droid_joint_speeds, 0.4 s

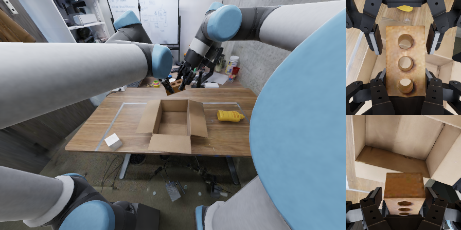R joints -179 -83 85 -84 -63 74, 512 2 342, -12 46 -88, -97 -26 0, 65. L joints -207 -93 104 -120 -110 44, 498 47 330, 12 -44 -89, -97 -26 0, 48. Camera 32 17 615, 69 3 -72, 2 -100 -2

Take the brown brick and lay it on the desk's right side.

[0.00, 0.00, 0.00, 0.00, 0.00, 0.00, 0.31, 0.00, 0.00, 0.00, 0.00, 0.00, 0.00, 0.91]
